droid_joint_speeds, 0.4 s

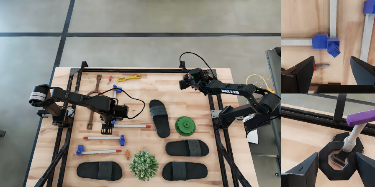R joints -46 78 28 0 20 20, 270 -287 71, 67 17 -72, 25 -97 1, 44. L joints -2 95 65 -63 0 -2, -12 184 95, -1 3 -100, -100 1 1, 46. Camera -294 14 1054, 43 0 -90, 1 -100 0

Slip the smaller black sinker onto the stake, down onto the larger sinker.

[-0.05, 0.08, 0.03, 0.06, -0.04, -0.05, 1.00, 0.00, 0.00, 0.00, 0.00, 0.00, 0.00, 0.43]
